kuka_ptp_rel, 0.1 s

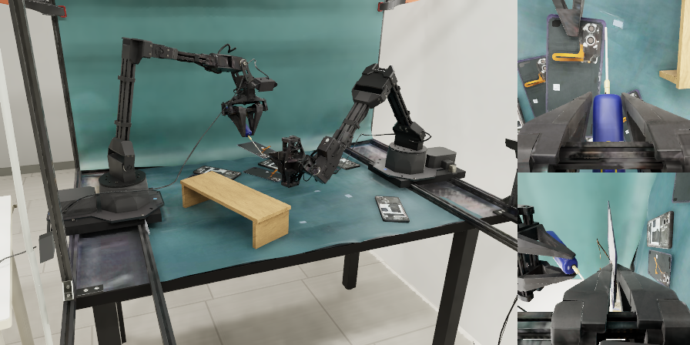R joints 20 41 6 96 -94 47, 43 5 123, 97 25 0, 0 -1 -100, 2. L joints 22 12 0 -17 83 93, 97 75 189, -30 -5 -95, -37 93 7, 27. Camera -1128 477 553, 88 -31 -36, -33 -94 1

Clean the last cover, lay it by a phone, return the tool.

R: GRIP(0.0)
L: PTP_REL {A1 -0.01, A2 0.02, A3 0.01, A4 0.00, A5 -0.06, A6 -0.03}
L: GRIP(0.0)
